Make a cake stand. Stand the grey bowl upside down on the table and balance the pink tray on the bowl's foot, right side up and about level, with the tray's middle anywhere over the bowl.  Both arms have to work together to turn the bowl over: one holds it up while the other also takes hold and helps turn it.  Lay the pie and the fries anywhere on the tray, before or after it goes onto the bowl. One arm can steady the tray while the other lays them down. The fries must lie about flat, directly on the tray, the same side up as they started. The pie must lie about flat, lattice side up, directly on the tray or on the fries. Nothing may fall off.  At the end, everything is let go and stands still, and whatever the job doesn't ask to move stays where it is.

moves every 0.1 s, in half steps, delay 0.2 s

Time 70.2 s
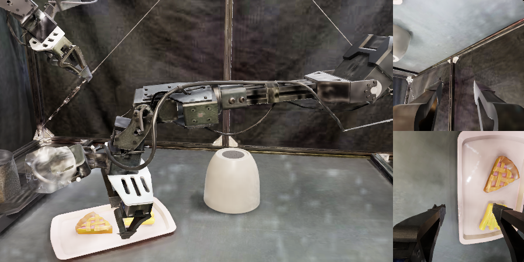C518 R468584378471594518462471588062 L441533445556571543440500580039

R500504500
hold
R502504500
R502504500
R500504500
R500504500
hold
R500526500500500498460
R500548500500498498460
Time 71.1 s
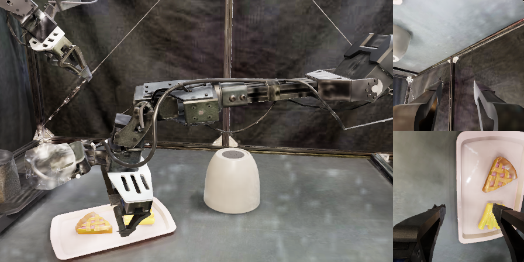C518 R468583378470594518463471588062 L441533445556571543440500580039

R500548498502498498474
R506560501501500496493
R508562501
R508564501501500494500
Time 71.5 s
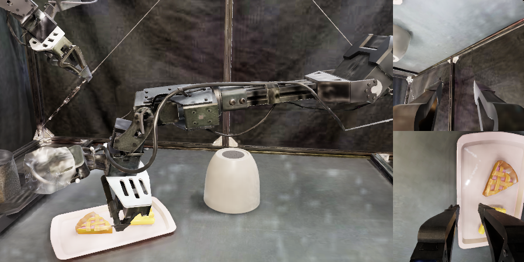C518 R467586378468593518462470587023 L441533445556571543440500580039

R508556501499500494500
R508550499499502494500
R510546501499502494500
R510546501499502494500
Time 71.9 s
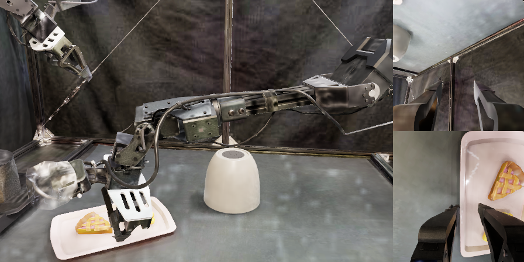C518 R467590378468593518461470587023 L441533445556571543440500580039

R510548501499502494500
R508548503501502494500
R510544503501502494500
R510538501
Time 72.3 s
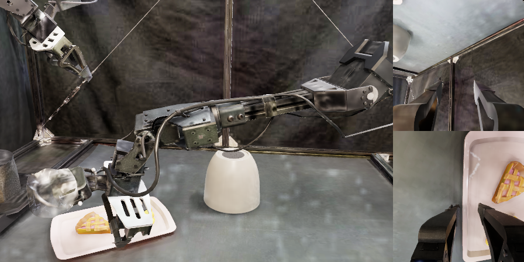C518 R467594378468593518461470587023 L441533445556571543440500580039

R510532501
R510530501
R510530501
R508528501
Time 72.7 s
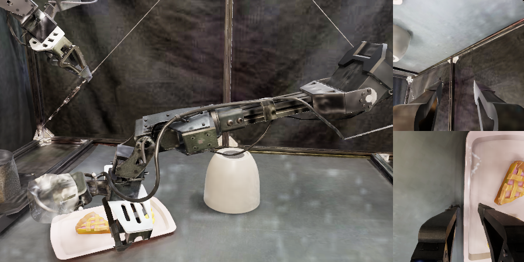C518 R467595378468593518461470587023 L441533445556571543440500580039

R508528501
R508522501
R506516499
R504514501
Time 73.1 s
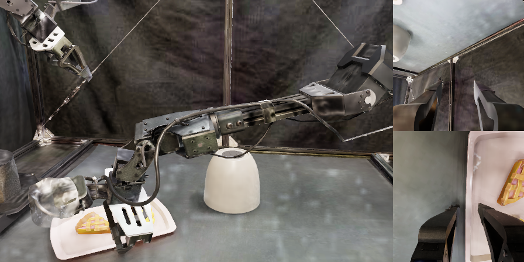C518 R467596378469593519461470587023 L441533445556571543440500580039

R506514501
R506516501
R506516501
R506516501
R506514501
R506514501
R506514501
R506514501
R506514501499502496478
R506514501498502496478
R505512505500502498491
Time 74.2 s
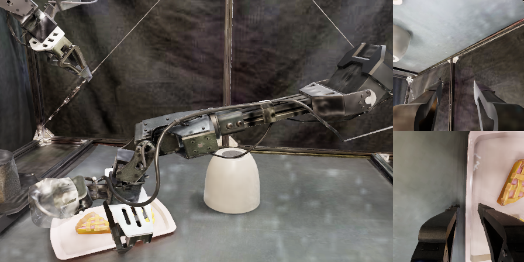C518 R467596377470593519461470587010 L441533445556571543440500580039

R504512503500500498495
R504512503499500496495
R504510503498500498495
R504512503
R504512501
R502506504508500501495
R502500504519500506495
R503492506528500511495
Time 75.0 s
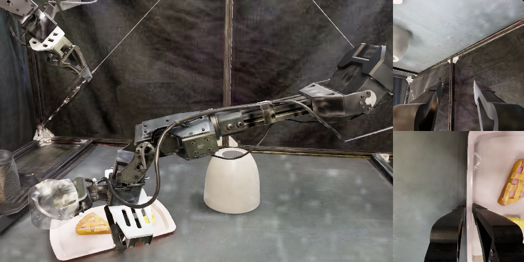C518 R467596377469593520462469587006 L441533445556571543440500580039

R501484508534500514495
R501444508526500511495
R501406510515498506495
R499382506507500505496
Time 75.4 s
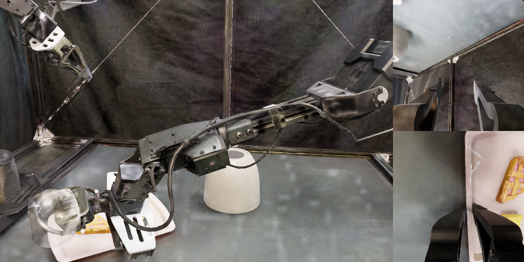C518 R468597377464587535464453580005 L441533445556571543440500580039

R491368507503500508496
R486396502501500510496
R486424500499498510496
R488444500499498510496
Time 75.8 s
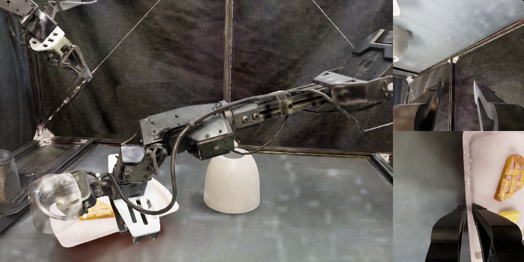C518 R470586378467587537464452580005 L441533445556571542440500580039

R486446500499498510496
R486446502501498510496
R486448502501498510496
R490458501501500508496
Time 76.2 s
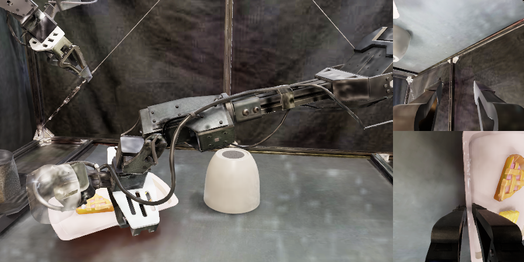C518 R469584378466586537464452580005 L441533445556571542440500580039

R494474501
R496488501
R498496500
hold
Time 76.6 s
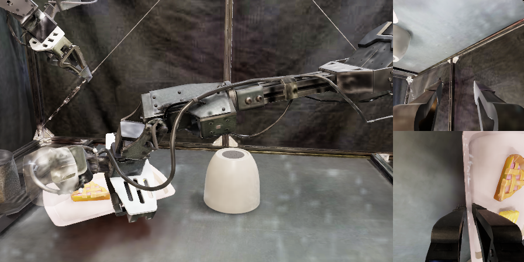C518 R468579378463585537465450579005 L441533445556571542440500580039

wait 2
R512474502492500497496
R523448507485502494496
R543442523487504496496
R561458538492508497496
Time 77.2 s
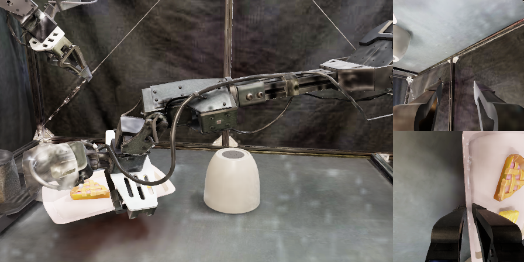C518 R469575377464587534463454581005 L441533445556571542440500580039

R570474545496508497496
R574486543498508496496
R578490540498510496496
R576492541500510498496
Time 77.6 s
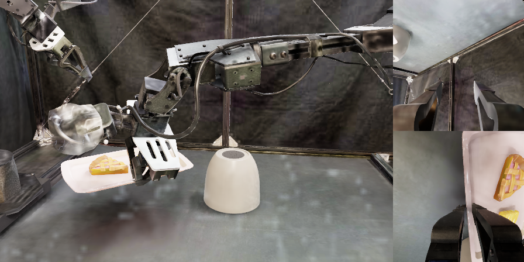C518 R479565383465588532466456583005 L441533445556571542440500580039

R578496542500510498496
R580500544499510496496
R578502544499510496496
R580508542499510496496
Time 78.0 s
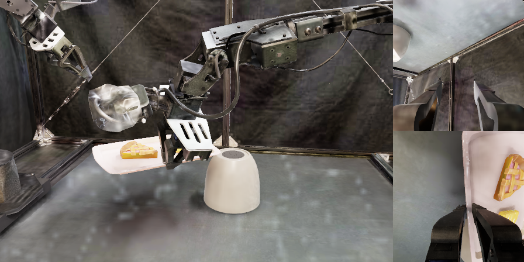C518 R492561388465588533469456584005 L441533445556571542440500580039

R582512542499508496496
R582518542499510494496
R582520544499510494496
R582522544499510494496
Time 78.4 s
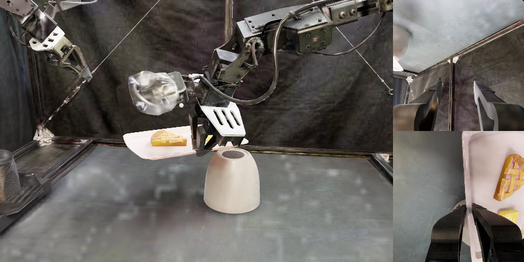C518 R505557394466588535473456586005 L441533445556571542440500580039

R582526542499510494496
R573534537499510494496
R562544530499508494496
R552548526499506494496
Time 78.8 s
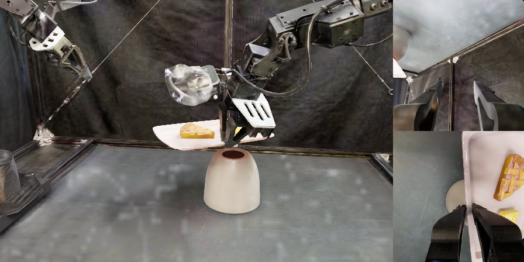C518 R517557401467587536477455586005 L441533445556571542440500580039

R543546523497506494496
R528548514497506492496
R519550510499504492496
R515554504499504492496
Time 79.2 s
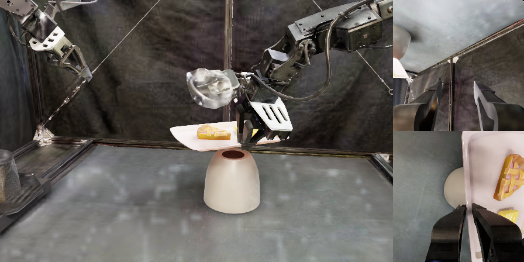C518 R523559404467587537479455587005 L441533445556571542440500580039

R513554504499504492496
R511554505497502490496
R510556503497502490496
R512558502497502490496
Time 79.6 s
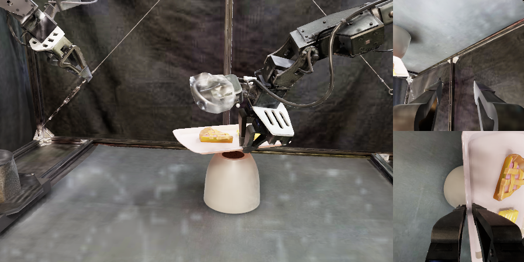C518 R523561404466586537480455587005 L441533445556571542440500580039

R515554504498504488496
R513548506498504488496
R513546504498504488496
R513544504499504490496
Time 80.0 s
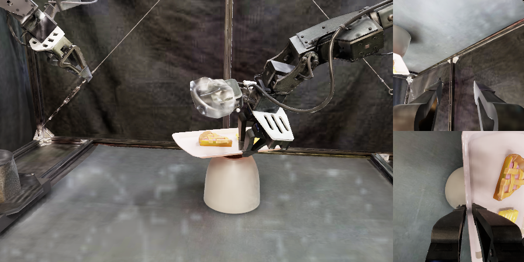C518 R523563404466587537479455587005 L441533445556571542440500580039

R515544504498504488496
R512544502498502488496
R510532503497502492496
R508520503
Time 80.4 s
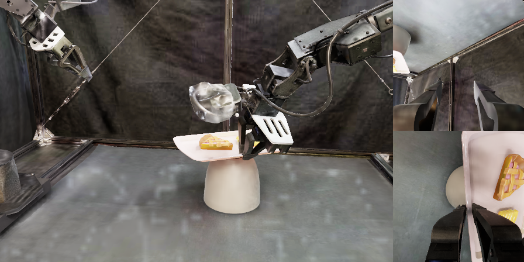C518 R524566404469587537479455587005 L441533445556571542440500580039

R504510501
R500504500
R502504502
hold
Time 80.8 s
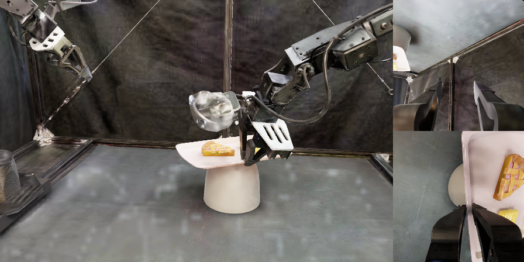C518 R525568404470588537479456587005 L441533445556571542440500580039

hold
R502504500
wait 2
R500502500500500500528
R502502500500500500528
R500498500502500500520
R498494498
R498494498
R496494499
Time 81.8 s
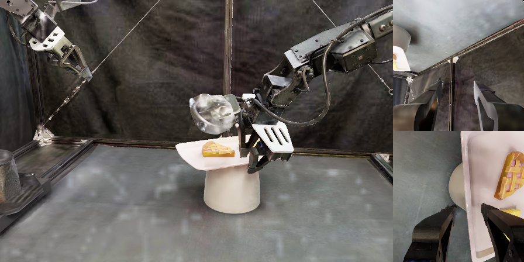C518 R526569405471588537479457588032 L441533445556571542440500580039

R496494499
R498496496
R498498496
R499460492
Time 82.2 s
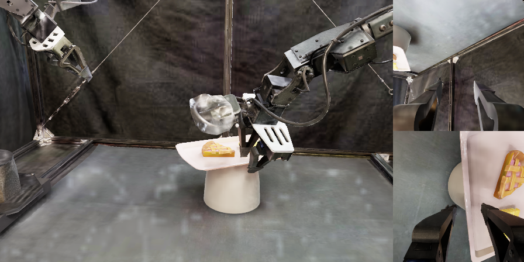C518 R526569405472588537479456588032 L441533445556571542440500580039

R505424491
R518388500491498507500
R530372514483496512500
R545374536476498519500
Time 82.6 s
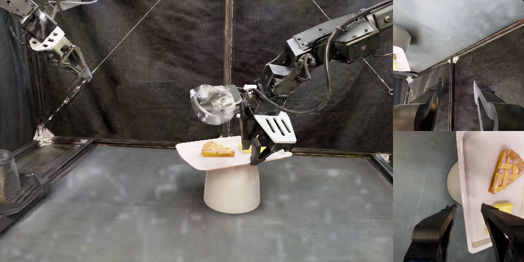C518 R527560403472589536478458588032 L441533445556571542440500580039

R553378554475500525500
R551394552477498527500
R544404545483496526500
R523440525490498517500
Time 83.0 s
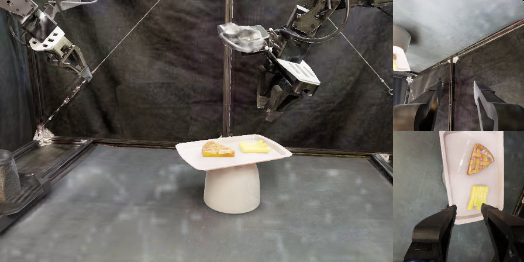C518 R536540411460589523479467592032 L441533445556571542440500580039

R509472511495500509500
R498490498
R498494500
R498494502
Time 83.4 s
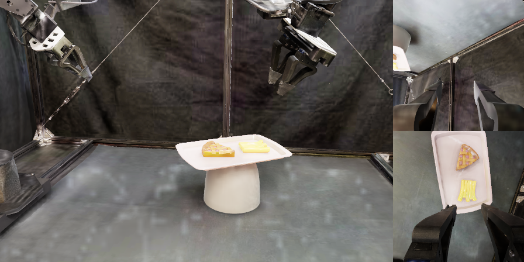C518 R539533414454587519481470593032 L441533445556571542440500580039

R498494502
R498494502
R498496502
hold
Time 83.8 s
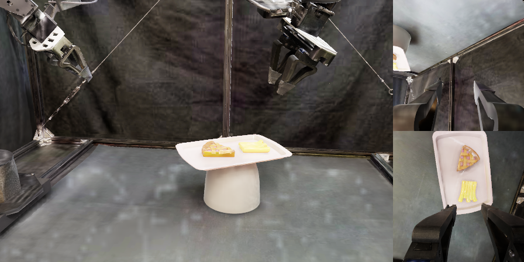C518 R539532414454587518481470593032 L441533445556571542440500580039

hold
hold
hold
hold
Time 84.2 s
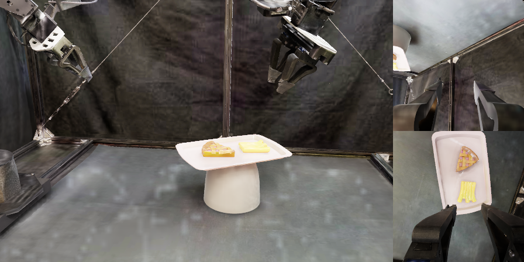C518 R539532414453587518481470593032 L441533445556571542440500580039

hold
hold
hold
hold
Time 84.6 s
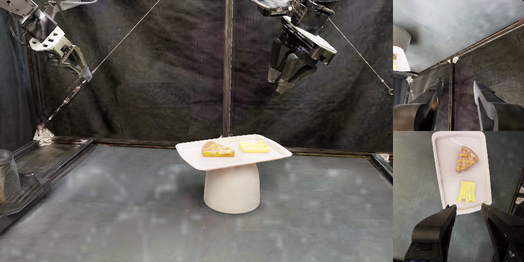C518 R539532414453587518481470593032 L441533445556571542440500580039

hold
hold
hold
hold
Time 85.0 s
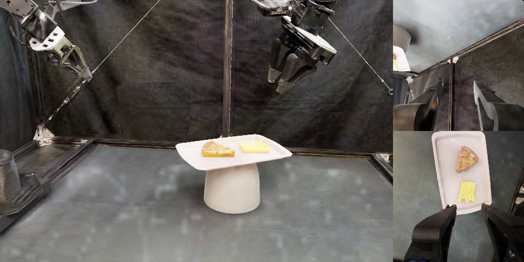C518 R539532414453586519481470593032 L441533445556571542440500580039

hold
hold
